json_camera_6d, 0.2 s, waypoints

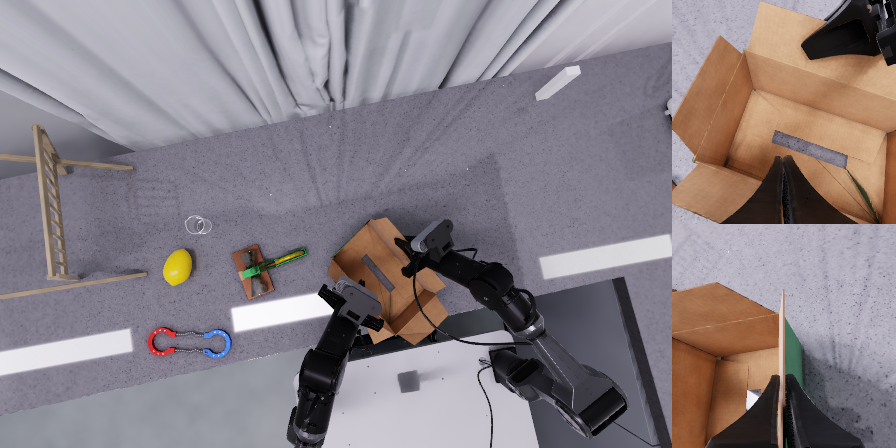R 152 41 731, -64 -30 71, 71 -59 39, 3. L 54 136 687, 33 -48 81, 86 52 -4, 0. Camera 867, 0 -8 -100
{"right": {"position": [0.152, 0.041, 0.731], "rotation": [-0.301, -0.750, -0.589, 0.711, -0.588, 0.386], "gripper": 0.003}, "left": {"position": [0.054, 0.136, 0.687], "rotation": [0.398, -0.709, -0.582, 0.856, 0.515, -0.042], "gripper": 0.000}}

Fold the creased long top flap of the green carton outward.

{"right": {"position": [0.152, 0.041, 0.731], "rotation": [-0.301, -0.750, -0.589, 0.711, -0.588, 0.386], "gripper": 0.000}, "left": {"position": [0.034, 0.150, 0.701], "rotation": [0.389, -0.721, -0.573, 0.866, 0.499, -0.039], "gripper": 0.000}}
